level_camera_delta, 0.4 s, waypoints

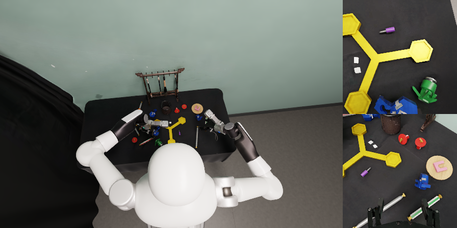R 211 1116 458, -53 70 48, 67 0 74, 70. L -155 1183 418, 25 97 -2, -5 0 -100, 48. Camera 1267, -2 90 44, 100 2 0

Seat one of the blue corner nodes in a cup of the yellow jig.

R500500500500500500500 L544488477501474499456
